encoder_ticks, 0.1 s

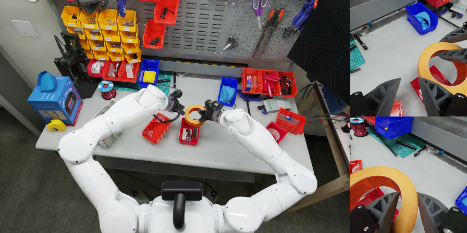R joints -12 -25 25 -113 92 54 -14, 551 -123 172, 67 39 -63, 57 -81 10, 24. L joints -34 -53 19 -93 -123 50 10, 540 -8 206, 47 -41 -78, -69 -73 -4, 27. Camera -100 27 1089, 55 -1 -84, 0 -100 1
1908,1760,2328,762,3093,2664,1890,24,1662,1439,2268,991,651,2621,2160,27

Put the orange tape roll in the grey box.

1945,1745,2289,766,3103,2651,1884,0,1645,1408,2293,1011,647,2611,2136,28
